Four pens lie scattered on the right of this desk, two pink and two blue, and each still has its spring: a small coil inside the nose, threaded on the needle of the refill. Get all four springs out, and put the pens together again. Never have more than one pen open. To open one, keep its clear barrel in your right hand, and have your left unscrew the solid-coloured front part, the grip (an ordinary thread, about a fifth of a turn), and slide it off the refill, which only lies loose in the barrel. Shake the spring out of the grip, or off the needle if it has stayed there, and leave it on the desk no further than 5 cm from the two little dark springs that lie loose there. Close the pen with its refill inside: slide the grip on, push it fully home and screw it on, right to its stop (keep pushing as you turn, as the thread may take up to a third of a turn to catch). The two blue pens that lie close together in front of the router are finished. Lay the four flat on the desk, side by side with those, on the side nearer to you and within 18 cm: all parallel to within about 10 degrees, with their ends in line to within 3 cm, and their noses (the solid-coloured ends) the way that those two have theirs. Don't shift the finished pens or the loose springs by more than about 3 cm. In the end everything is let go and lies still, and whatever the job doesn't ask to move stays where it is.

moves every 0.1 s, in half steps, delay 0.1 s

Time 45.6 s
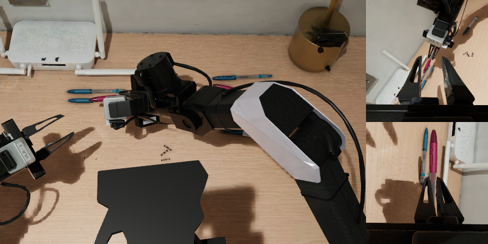C563 R470698358436565542491440579008 L453665327577513563552544427030

R454522500489512495493 L457484487472482482500
R459518503489512495493 L461486487472480482500
R466516502489512495493 L465488490472480482500
R469516502489512495493 L469488490472480482500
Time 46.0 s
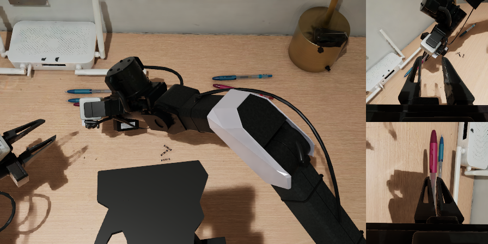C563 R463703358443571541496448585008 L447664324572517568565519426030

R475514503489510495493 L471490492470482482500
R477514503489510493493 L475488493472482482500
R481512504493506495493 L476486495472482482500
R481510504 L478488495472482482500
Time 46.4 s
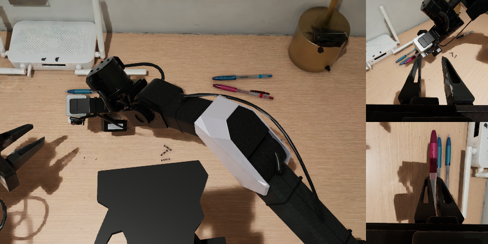C563 R459707358449577538499455589008 L443664322567525570574493433030

R488520502 L482488498476484485500
R490528503 L486490498481486490500
R492532501 L490492499487490492500
R494528499 L492492499491492493500
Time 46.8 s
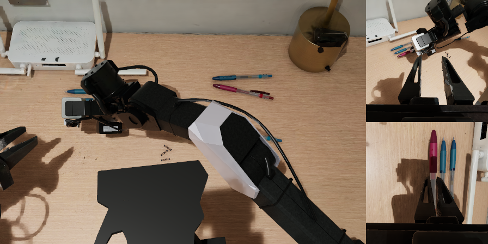C563 R457712358449578538498455589008 L441663322563530572578476442030

R496510501500502500514 L488494498481488488500
R498502502500502500512 L486496496472484484500
R500496502502500500509 L484492496470482484500
L486490496472482482500
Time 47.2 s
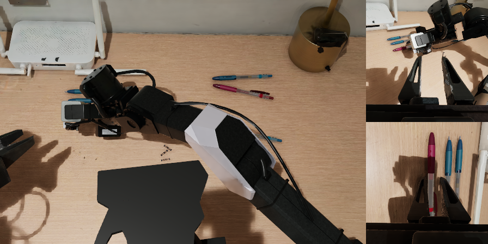C563 R456713358449577538499455589019 L440663321561535571579460453030

L486490498472482482500
L486494498470484482500
L484494498470484482500
L484494498470482482500
